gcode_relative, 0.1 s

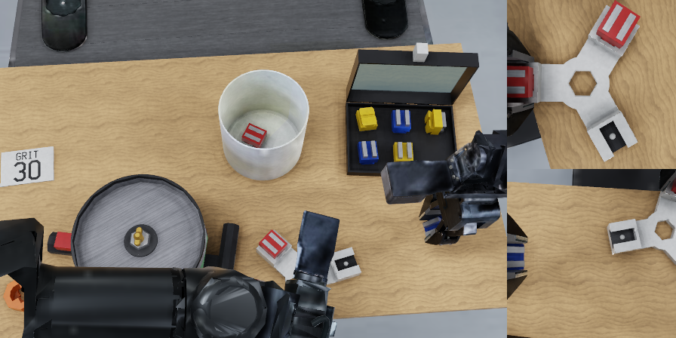R 359 -291 76, -9 15 -98, 100 3 -8, 28. L 247 -84 33, 16 -5 -99, -30 -96 0, 40. Camera 121 -14 895, 39 -3 -92, -7 -100 0

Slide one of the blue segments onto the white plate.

T1 G91 G1 X-2.2 Y5.7 Z0.8 A3.9 B0.3 C0.5 S0.0
T2 G91 G1 X0.0 Y0.0 Z0.0 A0.0 B0.0 C0.0 S0.5
